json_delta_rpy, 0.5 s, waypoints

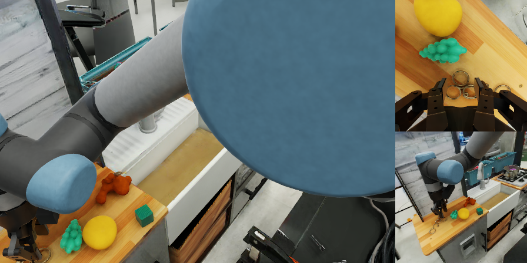R 673 357 60, 2 2 -100, -69 72 0, 41. Camera 241 406 660, 46 -54 -70, -76 -65 0

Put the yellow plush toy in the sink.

{"arm": {"position": {"x": -13.3, "y": -23.4, "z": 18.0}, "rotation": {"roll": -1.5, "pitch": 1.4, "yaw": -1.2}, "grip": 0.99}}
